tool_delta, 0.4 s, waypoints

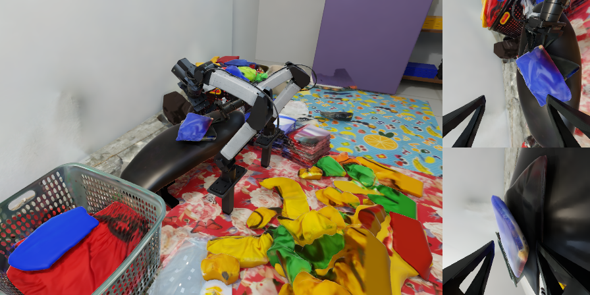R -59 622 1209, -87 48 -6, 49 87 -5, 68. L -126 446 1052, -17 62 77, 56 70 -44, 97. Camera 957, 0 56 83, 100 0 0

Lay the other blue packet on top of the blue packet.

R504502466483508481514 L501510531529510491501
